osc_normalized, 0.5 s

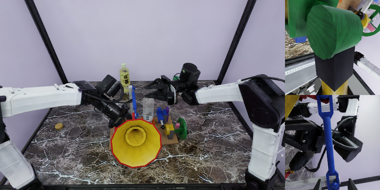R 295 -22 270, -32 95 5, 23 3 97, 35. L 192 33 168, -24 -73 -64, 48 -66 57, 29. Camera -171 -6 653, 76 1 -65, 0 -100 -1

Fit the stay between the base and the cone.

[0.000, 0.000, 0.000, 0.000, 0.000, 0.000, 0.26, 0.005, 0.006, -0.017, 0.006, -0.056, 0.013, 0.67]
